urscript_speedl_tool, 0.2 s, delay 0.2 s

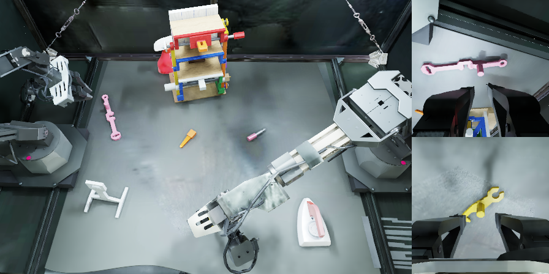R 15 756 255, -10 97 23, -90 1 -44, 38. L -357 707 604, 38 90 22, -31 -11 95, 15. Camera 810, -1 84 54, 100 1 0

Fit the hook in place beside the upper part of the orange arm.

speedl(in_tool([-0.002, 0.000, -0.001, 0.00, 0.00, 0.00]), a=5) # right
rq_move(94) # right
speedl(in_tool([-0.002, 0.001, 0.039, -0.01, 0.03, 0.03]), a=5) # left
rq_move(189) # left
